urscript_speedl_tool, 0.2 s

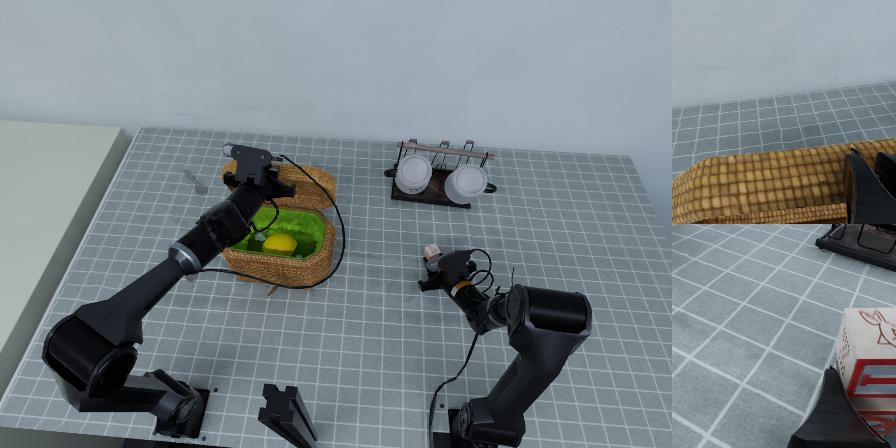R 252 872 456, -27 46 85, 93 -9 35, 32. L -132 626 541, 21 42 88, 97 0 -24, 10. Camera 911, 0 84 54, 100 -1 0

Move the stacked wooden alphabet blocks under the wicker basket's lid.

speedl(in_tool([0.071, -0.018, 0.119, -0.10, -0.08, -0.33]), a=5) # right
rq_move(255) # right
speedl(in_tool([0.000, 0.000, 0.000, 0.00, 0.00, 0.00]), a=5) # left
rq_move(255) # left
